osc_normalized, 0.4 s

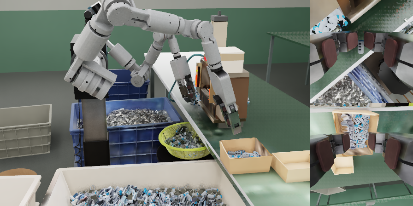R 597 -516 178, 35 8 -93, 0 100 9, 52. L 591 196 46, 28 -21 -93, -63 -78 -1, 17. Camera 84 -1769 769, 13 93 -34, 99 -14 0

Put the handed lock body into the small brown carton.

[0.000, 0.000, 0.000, 0.000, 0.000, 0.000, -0.06, -0.061, -0.131, 0.068, -0.034, 0.044, 0.133, 0.67]
